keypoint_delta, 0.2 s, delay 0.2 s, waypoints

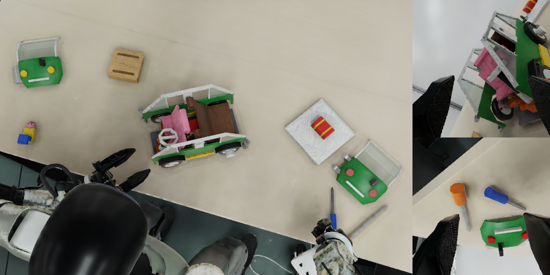R 272 869 60, 32 89 33, -60 -8 80, 59. L -140 806 198, 85 -8 52, 31 87 -38, 68. Camera 928, 0 95 30, 100 0 0

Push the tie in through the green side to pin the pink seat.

R496501487515493474509511482 L500500500501504498499496502
